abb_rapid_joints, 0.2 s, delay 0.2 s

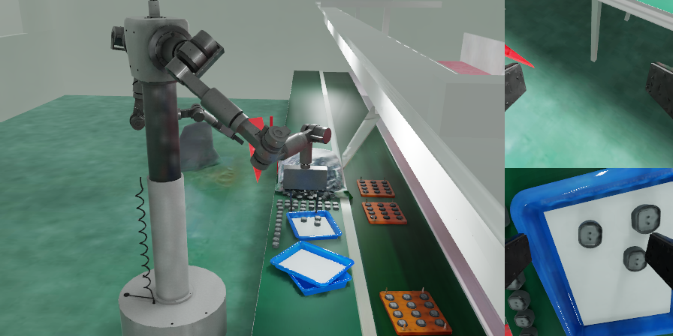R joints 131 -47 -130 -81 54 95 -36, 401 -488 59, 0 -1 -100, 83 -55 0, 90. L joints -80 -89 104 -102 17 45 -21, 560 423 79, 76 1 -65, 1 -100 0, 94. Torso joints 400. Base. Camera -592 -1920 861, 44 83 -34, 88 -47 0
T_ROB_R: MoveAbsJ [130.8,-47.3,-129.9,-80.8,54.3,94.7,-35.5], vmax, fine, tool0;
T_ROB_R: g_MoveTo 90.3;
T_ROB_L: MoveAbsJ [-80.3,-88.9,104.1,-101.9,17.1,45.0,-21.1], vmax, fine, tool0;
T_ROB_L: g_MoveTo 94.0;
Set_torso [400.0];
Set_base [0.0,0.0,0.0];

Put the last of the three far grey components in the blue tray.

T_ROB_R: MoveAbsJ [132.0,-46.4,-128.8,-83.6,55.4,98.2,-34.3], vmax, fine, tool0;
T_ROB_R: g_MoveTo 93.8;
T_ROB_L: g_MoveTo 93.3;
